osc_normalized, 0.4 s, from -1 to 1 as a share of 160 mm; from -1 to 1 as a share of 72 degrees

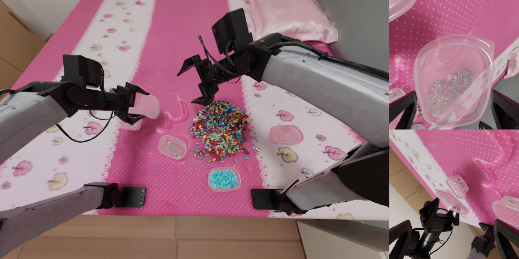R 354 41 228, 15 76 -63, -57 -45 -68, 97. L 329 217 158, 44 -50 -75, 74 -28 62, 88. Camera 54 14 552, 40 1 -92, 1 -100 0

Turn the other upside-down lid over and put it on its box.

[-0.058, -0.281, 0.062, -0.093, -0.052, 0.036, -1.00, -0.105, -0.055, -0.016, 0.057, 0.024, -0.101, -0.70]
